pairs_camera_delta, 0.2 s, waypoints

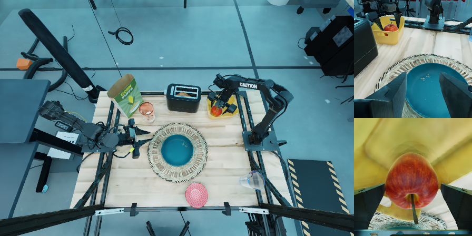R 268 -55 977, -19 63 76, 77 57 -28, 80. L -140 91 733, 91 -7 41, 25 87 -41, 32. Camera 933, -1 -42 -91

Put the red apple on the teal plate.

R: position x=-2 y=+7 z=+7 rotation rx=+0.0 ry=+0.0 rz=+0.3 grip=-2 | L: position x=+0 y=+0 z=+0 grip=+1
